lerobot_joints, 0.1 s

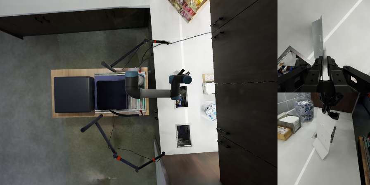R joints -181 -99 102 -103 -79 -137, 465 173 293, 17 18 -97, 66 71 25, 9. Camera -7 65 1994, 0 -3 -100, 100 -1 0
{"j1.pos": -181.0, "j2.pos": -99.4, "j3.pos": 102.3, "j4.pos": -102.7, "j5.pos": -79.1, "j6.pos": -136.9, "grip.pos": 10}

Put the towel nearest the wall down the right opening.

{"j1.pos": -185.2, "j2.pos": -107.8, "j3.pos": 105.4, "j4.pos": -100.5, "j5.pos": -77.5, "j6.pos": -133.0, "grip.pos": 0}
